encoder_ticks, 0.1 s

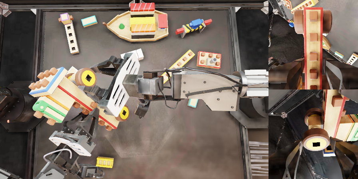R joints -1 9 -2 -22 20 -130, 49 124 299, 15 88 -45, -85 35 40, 51. L joints -39 -4 26 59 86 20, -30 133 234, 71 -45 -54, -1 76 -65, 31. Camera -29 15 697, 13 0 -99, -1 -100 0
2038,2154,2030,1797,2281,569,51,1600,2000,2340,2720,3022,2271,31

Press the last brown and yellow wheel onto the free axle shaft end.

2039,2155,2029,1803,2280,561,10,1600,2000,2340,2720,3022,2271,0
